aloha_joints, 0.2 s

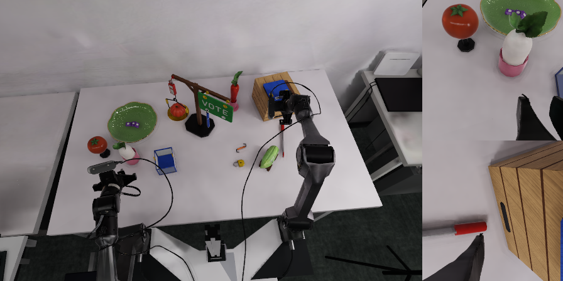R joints -9 112 -89 4 42 -96, 495 -352 130, 50 -3 -86, 86 -6 50, 99. L joints 10 35 -32 6 42 -7, 208 342 204, 73 17 -66, 22 -98 -2, 23. Camera -148 1 1034, 49 -1 -87, -7 -100 -3
[0.172, 0.605, -0.550, 0.104, 0.730, -0.128, 0.23, -0.156, 1.948, -1.551, 0.076, 0.725, -1.671, 1.00]

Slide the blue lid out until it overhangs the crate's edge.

[0.172, 0.605, -0.550, 0.104, 0.730, -0.128, 0.24, -0.154, 1.926, -1.573, 0.062, 0.690, -1.644, 1.00]
